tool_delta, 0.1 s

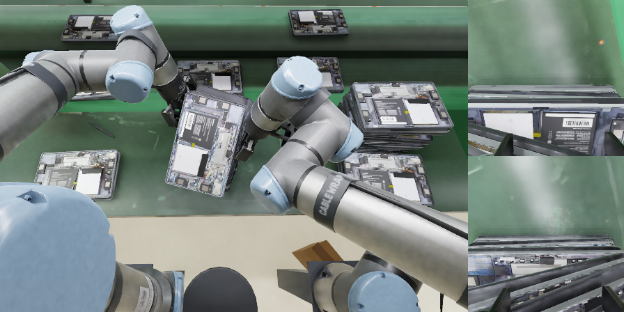R 35 607 316, -25 96 10, -34 0 -94, 87. L -125 622 412, 26 96 -10, 34 0 94, 88. Camera 771, 1 91 41, 100 -1 0

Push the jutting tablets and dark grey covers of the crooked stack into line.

R501500501500500500501 L500500500500500500500
